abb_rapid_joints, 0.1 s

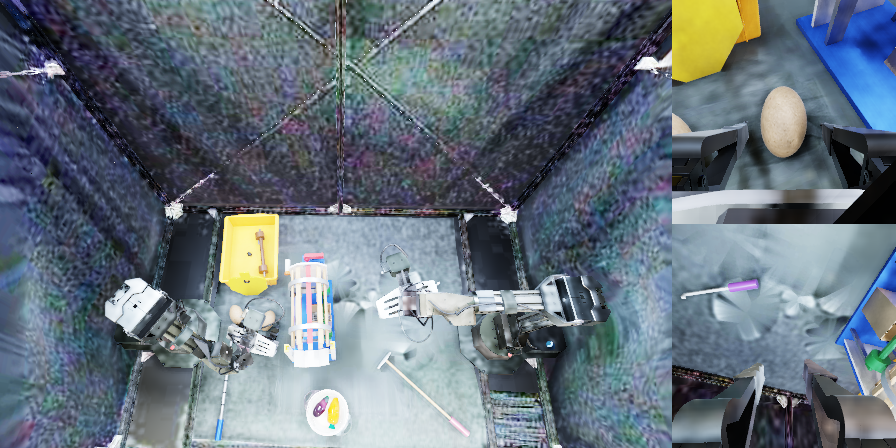R joints 2 -13 13 -19 84 73, 54 -154 240, 33 11 -94, -35 94 -1, 30. L joints -31 4 58 57 56 -147, 30 225 18, 66 -25 -71, -34 -94 1, 64. Camera -225 -6 1236, 45 2 -89, 2 -100 -1
T_ROB_R: MoveAbsJ [2.0,-12.9,13.2,-19.5,83.8,73.4], vmax, fine, tool0;
T_ROB_R: g_MoveTo 29.6;
T_ROB_L: MoveAbsJ [-31.0,3.7,57.6,57.4,56.1,-146.8], vmax, fine, tool0;
T_ROB_L: g_MoveTo 64.1;

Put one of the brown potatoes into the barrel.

T_ROB_R: g_MoveTo 30.3;
T_ROB_L: MoveAbsJ [-30.6,3.8,57.8,57.4,55.9,-147.1], vmax, fine, tool0;
T_ROB_L: g_MoveTo 65.0;
